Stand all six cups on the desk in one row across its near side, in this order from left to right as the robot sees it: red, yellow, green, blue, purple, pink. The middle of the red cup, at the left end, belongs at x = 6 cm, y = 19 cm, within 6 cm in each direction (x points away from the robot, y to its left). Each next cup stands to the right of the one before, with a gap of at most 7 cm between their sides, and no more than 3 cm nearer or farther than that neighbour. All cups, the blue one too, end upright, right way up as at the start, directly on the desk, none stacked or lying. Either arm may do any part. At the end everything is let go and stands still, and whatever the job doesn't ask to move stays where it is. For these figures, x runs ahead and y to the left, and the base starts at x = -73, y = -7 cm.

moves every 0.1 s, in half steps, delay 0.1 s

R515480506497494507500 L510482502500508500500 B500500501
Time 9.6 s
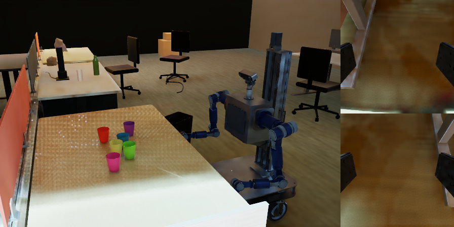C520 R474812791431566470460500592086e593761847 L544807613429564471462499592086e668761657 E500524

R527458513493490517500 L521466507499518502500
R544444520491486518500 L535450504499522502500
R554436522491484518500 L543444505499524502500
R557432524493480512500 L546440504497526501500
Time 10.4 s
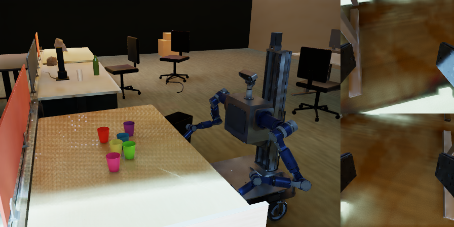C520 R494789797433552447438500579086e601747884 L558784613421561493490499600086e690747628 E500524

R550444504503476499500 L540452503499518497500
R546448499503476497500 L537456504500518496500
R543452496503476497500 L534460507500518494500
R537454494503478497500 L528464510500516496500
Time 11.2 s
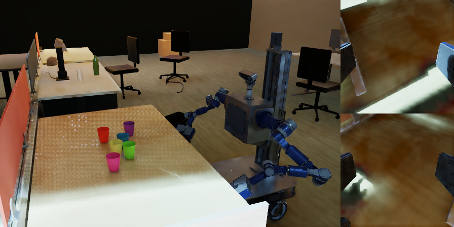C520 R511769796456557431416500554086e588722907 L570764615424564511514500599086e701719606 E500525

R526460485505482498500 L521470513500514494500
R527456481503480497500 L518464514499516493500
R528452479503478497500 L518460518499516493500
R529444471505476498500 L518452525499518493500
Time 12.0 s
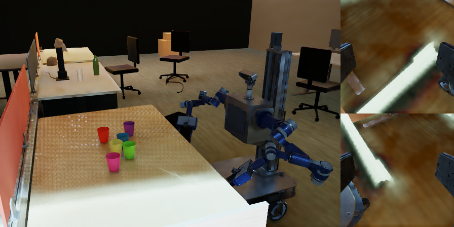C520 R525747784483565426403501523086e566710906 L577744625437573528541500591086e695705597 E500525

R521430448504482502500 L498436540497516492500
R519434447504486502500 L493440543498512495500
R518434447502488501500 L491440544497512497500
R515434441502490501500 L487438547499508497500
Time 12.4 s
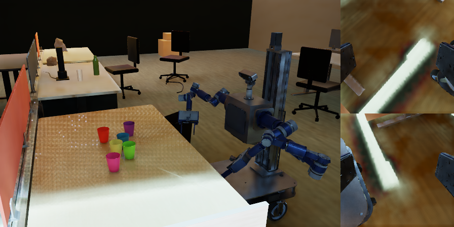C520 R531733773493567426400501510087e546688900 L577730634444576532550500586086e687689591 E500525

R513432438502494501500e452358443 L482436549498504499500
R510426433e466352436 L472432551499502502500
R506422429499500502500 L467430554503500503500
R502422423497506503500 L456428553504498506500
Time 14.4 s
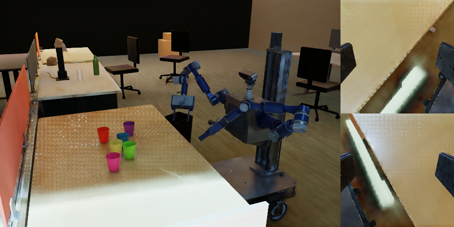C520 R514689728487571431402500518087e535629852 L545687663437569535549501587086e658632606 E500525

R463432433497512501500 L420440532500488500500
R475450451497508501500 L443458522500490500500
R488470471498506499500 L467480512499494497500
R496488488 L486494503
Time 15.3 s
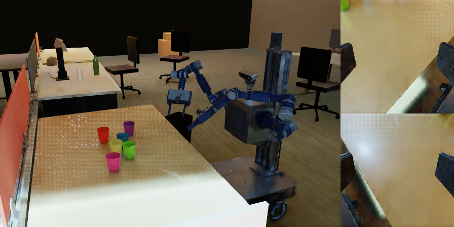C520 R507677715482570431403500525087e537625838 L530675669434569530542501591086e646623618 E500525

hold
B505500500
B510500500
B515500499
B518500499
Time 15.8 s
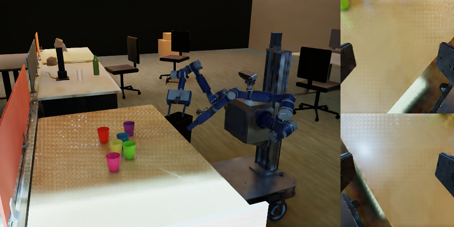C520 R506677715482570431403500526087e536625838 L529676668434569530542501591086e645623617 E500525

B519501499
B519501499
B519501499
B519501498
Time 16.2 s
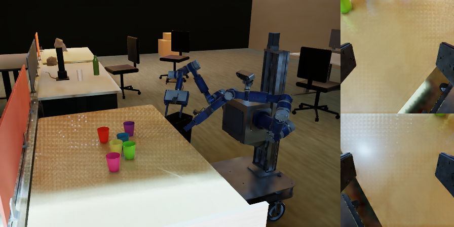C520 R502677713482570431403500526087e532625836 L524676666434569530542501591086e641623615 E500525

B519501498
B519501498
B519501498
B519501499
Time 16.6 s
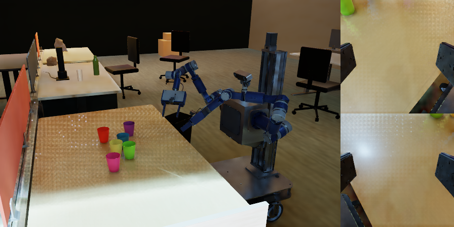C520 R497677712482570431403500526087e527625835 L520676665435569530543500590086e636623614 E500525

B520501499
B520501499
B520501498
B519501498
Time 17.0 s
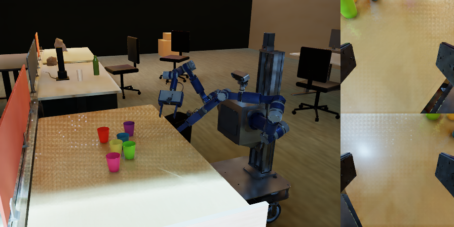C520 R492677710482570431403500526087e523625833 L515676663435569531543500590086e631623612 E500525

B519501498
B519501498
B519501498
B519501499
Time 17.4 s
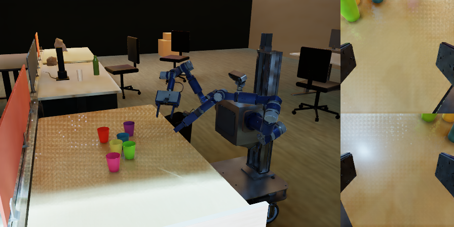C520 R488677709481570431404500527087e519625831 L510676662435569531543500590086e626623610 E500525

B519501499
B519501499
B519501498
B520501498
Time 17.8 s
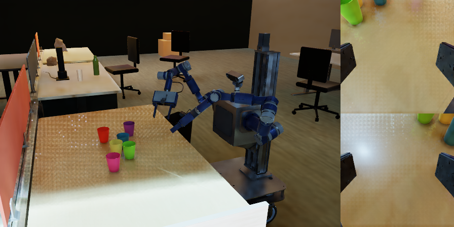C520 R483677707481570431404500527087e514625830 L505676660435569531543500590086e621623608 E500525

B520501498
B520501498
B519501499
B519501499
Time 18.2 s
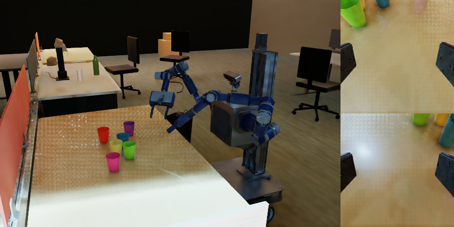C520 R478677706481570431404500527087e510625828 L500676659435569531544500590086e616623606 E500525

B519500499
B519500498
B519500498
B519500498
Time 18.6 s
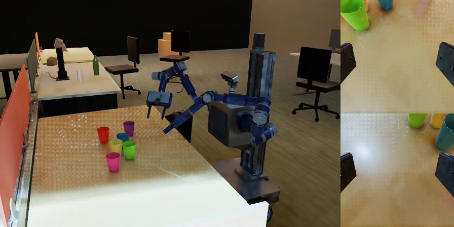C520 R474677704481570431404500527087e505625827 L495676657435569531544500590086e611623604 E500525

B519500498
B520500499
B520500499
B520500498
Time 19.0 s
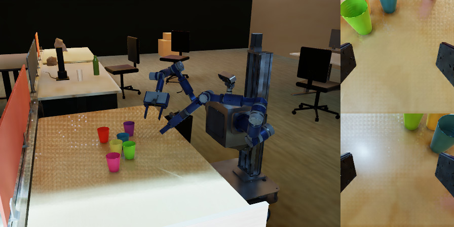C520 R469677703481570431404500528087e501625825 L490676656435569532544500590086e606623602 E500525

B519500498
B519500498
B519500498
B519500498
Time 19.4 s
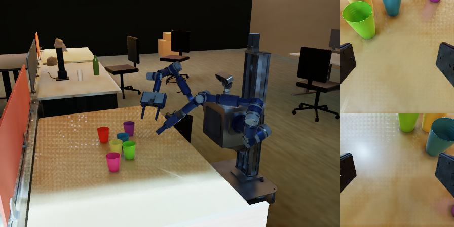C520 R464677701480570431404500528087e497625824 L485676654435569532544500590086e601623600 E500525

B519500499
B519500499
B519500499
B520500498
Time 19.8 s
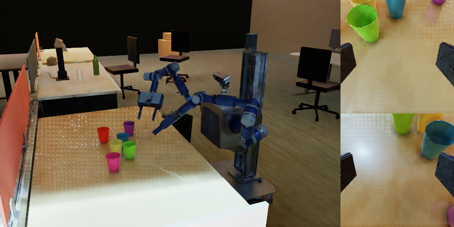C520 R459677700480570431404500528087e492625822 L481676653435569532545500589086e596623598 E500525

B520499498
B520499498
B519499498
B519499498
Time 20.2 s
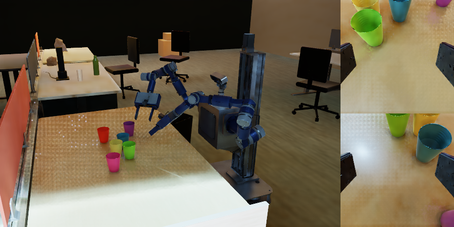C520 R455677698480570431404500529087e488625820 L476676651435569532545500589086e591623597 E500525

B519499499
B519499499
B519499499
B519499498
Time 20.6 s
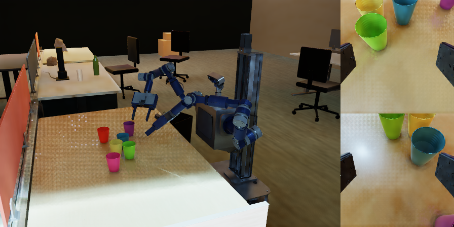C520 R450677697480570431404500529087e484625819 L471676650435569532545500589086e586623595 E500525

B519499498
B520499498
B520500498
B520500499
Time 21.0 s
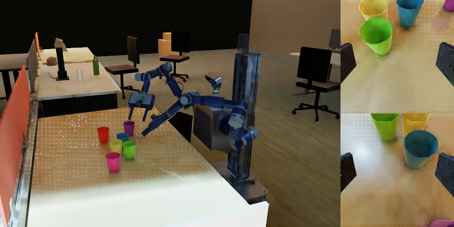C520 R445677696479570432404500529087e479625818 L466676648436569533546500589086e580623593 E500525

B520500499
B519499498
B519499498
B519499498
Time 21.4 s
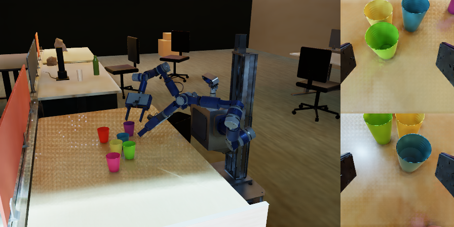C520 R440677694479570432404500529087e475625816 L461676647436569533546500589086e575623591 E500525

B519499499
B519499499
B519499499
B519499498
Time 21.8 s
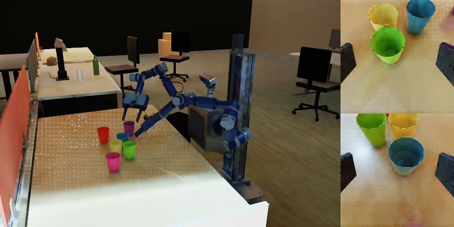C520 R436677693479570432405500530087e471625815 L456676645436569533546500589086e570623590 E500525

B515499499
B510499499
B505499499
hold
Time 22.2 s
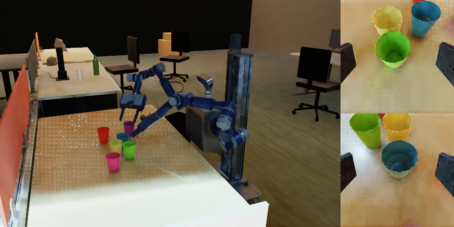C520 R432677692479570432405500530087e467625814 L452676644436569533546500589086e566623588 E500525

hold
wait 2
R496510494 L495510502
R494520487 L490520505
R493524485 L488526504
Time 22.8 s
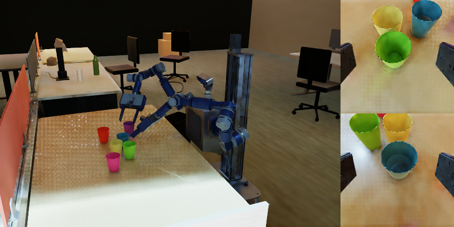C520 R432678691479570431405500530087e467625813 L452677645436569533546500589086e566623588 E500525

R492524487 L489526502
R494524487 L488526504
R495524485499500502500 L488528504
R493524485 L488526504
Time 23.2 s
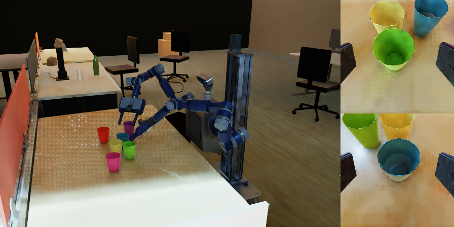C520 R430683688479570431405500530087e465627810 L449682645436569533546500589086e563624589 E500525

R494522487 L490524503
R494522487 L490524505
R494524487 L488526504
R495526485 L488526504
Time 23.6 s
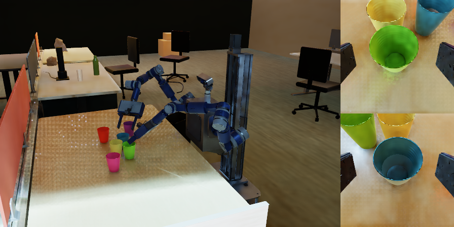C520 R429688686478570431405500530087e464629807 L447688646436569533546500589086e560624590 E500525

R495524485 L487526506
R495524485 L487526506
R494524487 L488526504
R495526485 L488526504
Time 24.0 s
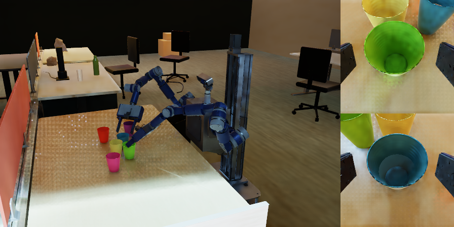C520 R428693683478570431405500530087e462631804 L444693647436569533546500589086e556625591 E500524

R496522488 L489524507
R496522488 L489524507
R495522485 L487524506
R497522486 L487524506
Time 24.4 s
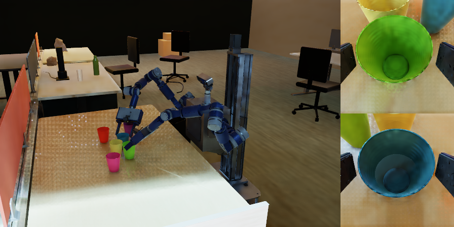C520 R427698680478570431405500530087e461633801 L441698648436569533546500589086e553626592 E500524

R498520489 L489522507
R498514493 L492514504
R498510495 L495510502e493508495
R498508495 L495510502
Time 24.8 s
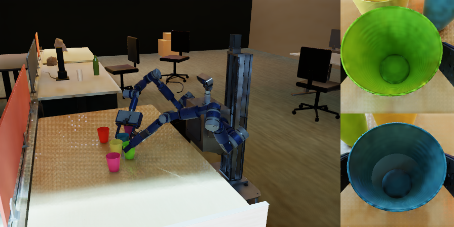C520 R426701678478570431405500530087e460635799 L440702650437570533546500589086e550627594 E500524

R499506497502500501465 L497508503499500502465
R500500500500500500465 L499502502499500502465
R500500500500500500476 L500502500500500500479
R500502500500500500476 L500500500500500500479
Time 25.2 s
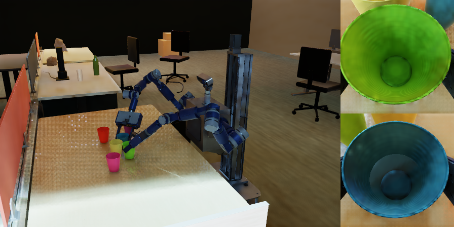C520 R426702677478570432405500530077e460635798 L439703650436569533546500589073e549627594 E500524

R500500500500500500476 L500500500500500500479
R500488500 L500488500
R500474500 L501474498
R500460500 L500460500
R500450500 L500450500
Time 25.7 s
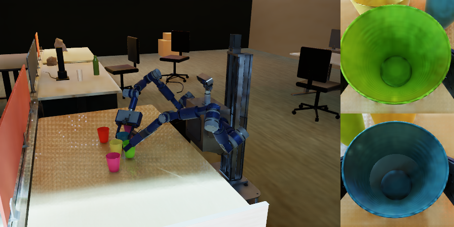C520 R426699678478570432405500530077e461634798 L439700650436569533546500589073e550627593 E500524

R501468498 L500470500
R501490498 L500492500
hold
hold
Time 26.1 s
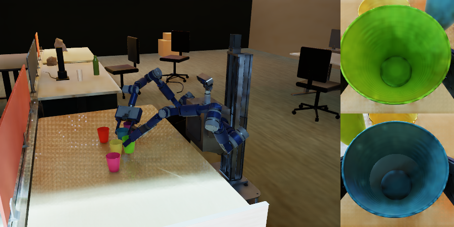C520 R426693678478570432405500530077e462632799 L439694650435569533546501589073e551627593 E500524

hold
R508500507500504500490
R518500515500510500490
R522498516499510502490
R522498516499510502490
R522498516500512500490
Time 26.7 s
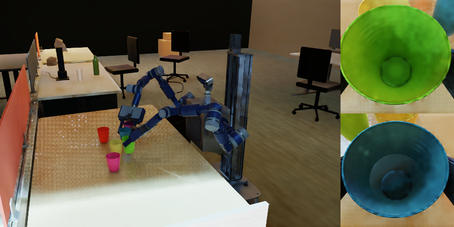C520 R430694680474570433407500536077e466627800 L439694650435569533546501589073e551627593 E500524

R520498516500510500490
R520498516499512502490
R521498518499518502490
R521498518502518501490
